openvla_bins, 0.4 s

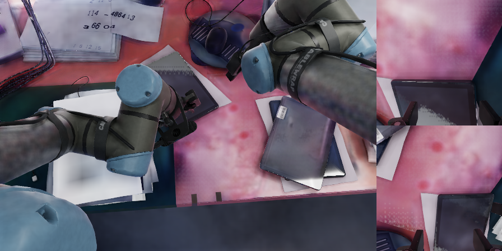R 126 -132 808, -34 42 84, -76 41 -51, 61. L -26 -24 859, 20 17 96, -87 48 10, 74. Camera 826, 0 -46 -89

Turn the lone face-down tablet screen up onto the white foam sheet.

98 157 173 108 114 125 175 128 128 128 128 128 128 213
